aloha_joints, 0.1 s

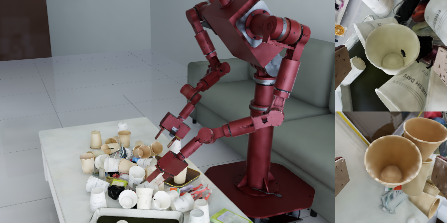R joints -72 110 69 -83 -57 39 -38, 333 -105 101, 63 -7 -77, 76 -15 63, 74. L joints 34 87 -57 -58 20 28 11, 519 309 129, 74 -12 -67, -62 -52 -59, 73. Camera 964 1673 955, -33 -88 -34, -94 35 0
[0.600, 1.524, -0.988, -1.020, 0.354, 0.481, 0.185, 0.99, -1.253, 1.925, 1.202, -1.449, -1.001, 0.678, -0.671, 1.00]

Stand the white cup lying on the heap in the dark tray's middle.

[0.590, 1.529, -0.989, -0.991, 0.356, 0.467, 0.178, 1.00, -1.253, 1.925, 1.202, -1.449, -1.001, 0.678, -0.671, 0.99]
